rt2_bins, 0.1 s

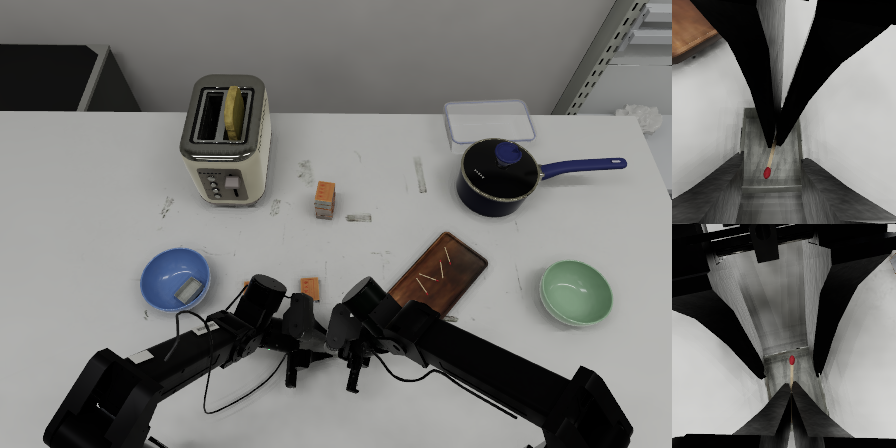R 226 8 24, 11 46 -88, 97 -24 0, 0. L 230 35 15, -3 -81 -59, -100 2 1, 33. Camera -14 23 902, 50 0 -87, 0 -100 1

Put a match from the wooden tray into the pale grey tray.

0 128 128 128 128 128 128 255 128 128 128 128 128 128 162
